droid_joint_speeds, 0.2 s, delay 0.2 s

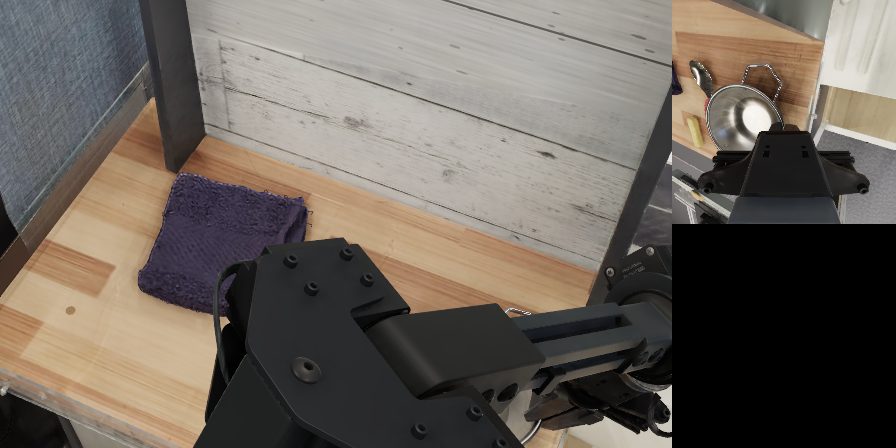R joints -32 31 4 21 70 -49, 312 -139 33, -5 42 -91, 10 -90 -42, 5. Camera 6 -132 600, 54 25 -81, 42 -91 0

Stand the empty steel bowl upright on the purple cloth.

[0.24, -0.23, 0.12, 0.06, 0.05, 0.25, 1.00]
